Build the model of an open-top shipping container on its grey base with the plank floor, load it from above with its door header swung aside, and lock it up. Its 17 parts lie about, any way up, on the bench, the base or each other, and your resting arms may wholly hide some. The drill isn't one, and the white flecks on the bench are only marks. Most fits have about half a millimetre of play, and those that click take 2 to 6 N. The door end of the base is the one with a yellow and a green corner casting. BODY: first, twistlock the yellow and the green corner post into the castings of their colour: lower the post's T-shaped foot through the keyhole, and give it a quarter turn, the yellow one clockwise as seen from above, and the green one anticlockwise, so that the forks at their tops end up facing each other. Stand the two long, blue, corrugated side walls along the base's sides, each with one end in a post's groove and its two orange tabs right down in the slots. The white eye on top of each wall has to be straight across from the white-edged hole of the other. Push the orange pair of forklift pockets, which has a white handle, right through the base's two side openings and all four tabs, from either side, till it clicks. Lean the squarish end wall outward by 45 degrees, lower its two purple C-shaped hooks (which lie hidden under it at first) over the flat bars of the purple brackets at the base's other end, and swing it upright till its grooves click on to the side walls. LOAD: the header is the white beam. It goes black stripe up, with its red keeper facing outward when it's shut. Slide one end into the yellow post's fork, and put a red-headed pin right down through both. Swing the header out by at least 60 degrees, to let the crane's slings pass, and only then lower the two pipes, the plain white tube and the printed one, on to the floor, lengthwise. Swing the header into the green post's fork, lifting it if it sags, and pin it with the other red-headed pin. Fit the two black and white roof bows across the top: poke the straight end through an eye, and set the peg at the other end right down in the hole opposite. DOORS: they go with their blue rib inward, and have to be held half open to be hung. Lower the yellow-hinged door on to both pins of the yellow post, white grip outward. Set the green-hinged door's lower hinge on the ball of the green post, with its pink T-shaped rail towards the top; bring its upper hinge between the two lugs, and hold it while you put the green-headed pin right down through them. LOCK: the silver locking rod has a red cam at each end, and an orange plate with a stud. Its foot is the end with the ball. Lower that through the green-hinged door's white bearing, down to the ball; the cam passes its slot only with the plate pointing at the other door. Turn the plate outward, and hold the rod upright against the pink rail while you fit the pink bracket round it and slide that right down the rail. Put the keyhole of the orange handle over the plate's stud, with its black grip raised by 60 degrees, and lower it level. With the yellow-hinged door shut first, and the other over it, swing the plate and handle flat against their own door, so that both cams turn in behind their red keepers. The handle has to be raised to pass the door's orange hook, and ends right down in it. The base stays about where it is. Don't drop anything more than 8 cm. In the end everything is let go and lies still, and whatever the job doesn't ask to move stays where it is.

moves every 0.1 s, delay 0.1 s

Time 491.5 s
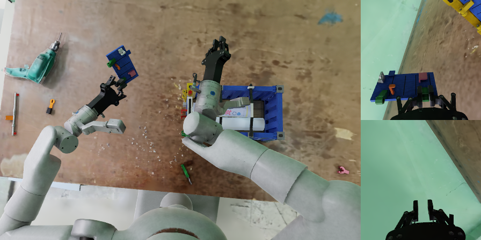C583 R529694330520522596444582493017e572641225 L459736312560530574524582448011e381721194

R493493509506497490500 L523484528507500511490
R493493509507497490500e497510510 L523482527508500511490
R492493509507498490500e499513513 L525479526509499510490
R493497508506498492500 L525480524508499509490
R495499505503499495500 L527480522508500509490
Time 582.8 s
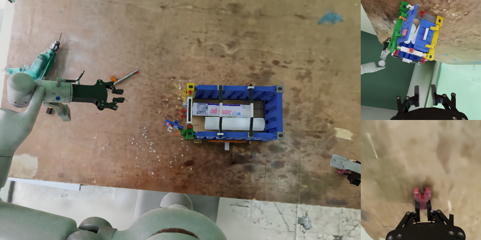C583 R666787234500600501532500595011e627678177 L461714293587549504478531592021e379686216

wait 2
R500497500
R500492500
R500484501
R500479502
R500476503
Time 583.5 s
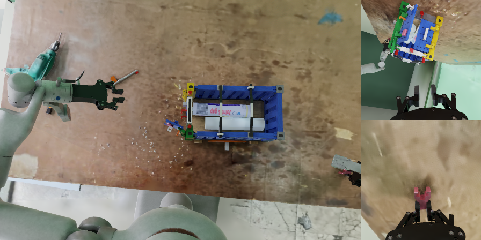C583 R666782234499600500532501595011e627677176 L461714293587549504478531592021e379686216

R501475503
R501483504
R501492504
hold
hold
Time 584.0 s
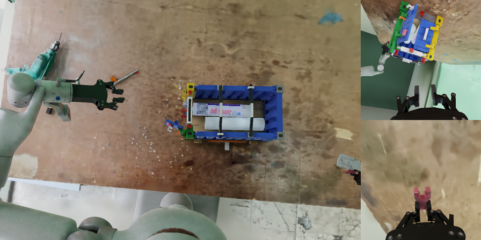C583 R666776235500600501532499595011e627675173 L461714293587549504478531592021e379686216

hold
R498498501500499501490e500499499
R490496506502496502490e500499497
R480492514505492504490e500499494
R468487520507488506490e500500490
R459482525508484507490e500502488
R451476529510480508490e500503487
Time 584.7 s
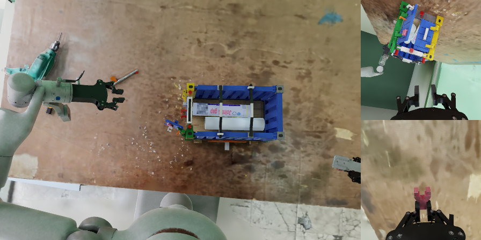C583 R654772241491599507516495599011e626675170 L461714293587549504478531592021e379686216

R445471530512478508490e500504485
R441467529514475507490e500506484
R437462528515472506490e500508485
R437458524515471504490e500509487
R438457519515470502490e500510489
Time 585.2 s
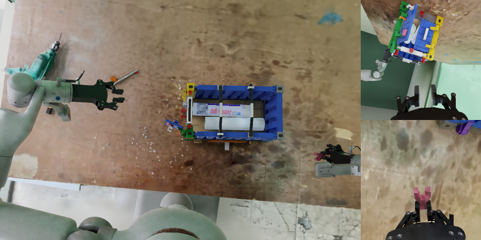C583 R624756252473594519472474592011e626678164 L461714293587549504478531592021e379686216

R441458515516470500490e500511491
R445459510516471498490e500512492
R450462506515473497490e501511495
R456465503514475496490e501510497
R464472500512478495490e501509499
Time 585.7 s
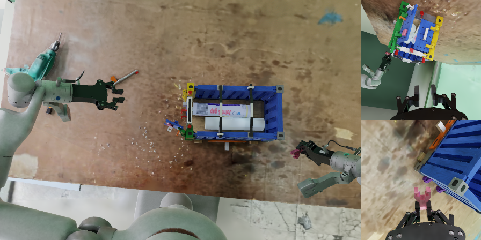C583 R597738255464590525432457560012e627682160 L461714293587549504478531592021e379686216

R472477500510482495490e501507500
R479483500508487496490e501505501
R488490500505492497490e500503500
R495495500502497499490e500501500
R499498500
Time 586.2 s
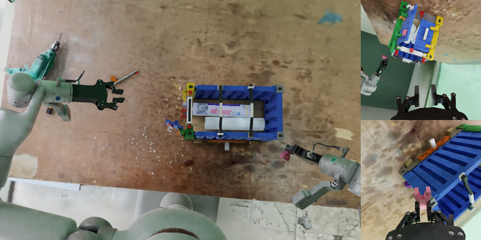C583 R588731255464589527420456540012e627685160 L461714293587549504478531592021e379686216

hold
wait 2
R496500502501499501490e501503503
R486498508503495502490e503510509
R471495517506490504490e505518520
R455492523509486506490e506523532
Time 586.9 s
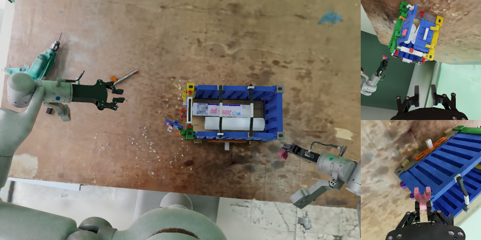C583 R583731257460587528419452533012e627688165 L461714293587549504478531592021e379686216

R441485527511482506490e504524543
R429480526512477504490e501522555
R420475523514473501490e496514565
R414470517515471498490e491502569
R414470509515470495490e484489570
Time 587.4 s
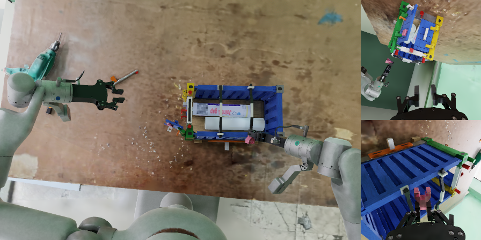C583 R549722268445580526417446490012e626694189 L461714293587549504478531592021e379686216

R419473500515470491490e479477567
R428478494515473488490e475469559
R440484490514476487490e473465548
R453490489511480487490e474466537
R467494491509486489490e478471526
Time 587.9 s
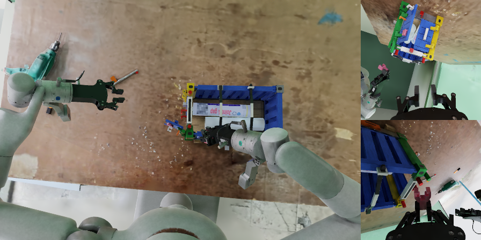C583 R517714265450584520423468445012e617685214 L461714293587549504478531592021e379686216

R481496495506492493490e486481515
R492498497503496497490e494491506
R498500500
hold
hold
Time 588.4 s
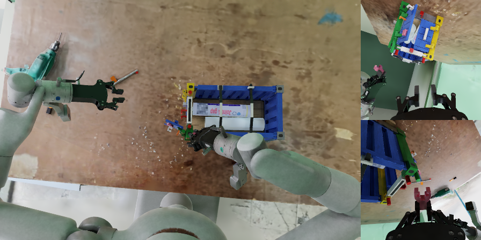C583 R512713264454586522426476438012e612678219 L461714293587549504478531592021e379686215

hold
L498511509497493499500
L495522518494486497500
L493531520491484497500
L493532519490484498500
L492533518490484499500
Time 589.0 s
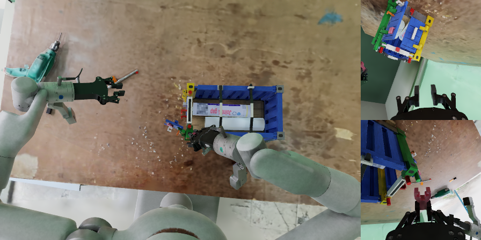C583 R512713264454586522426476438012e612678219 L459723301586547519460541582021e378688214

L491533517490484499500
L492533516490484499500
L492533515490484499500
L493533515490484500500
L493533515490484500500
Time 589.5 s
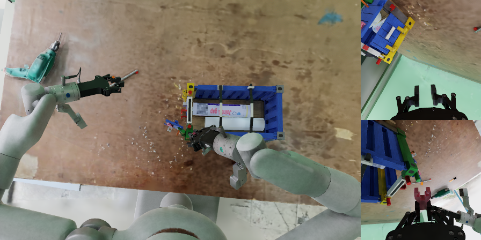C583 R512713264454586522426476438012e612678219 L454738311579549536439554559021e378689214

L495531514490485499500
L495530513489485499500
L495529513489484500500
L495528514490484500500e503507507
L497526513490485500500e503508509
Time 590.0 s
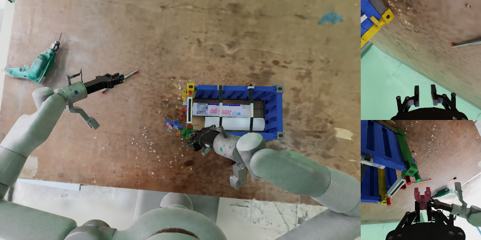C583 R512713264454586522426476438012e612678219 L451751319567556549427563529021e379690218

L498524513490485499500
L498521513490485499500
L498520514490485500500
L498519513490485500500
L498518512491484500500
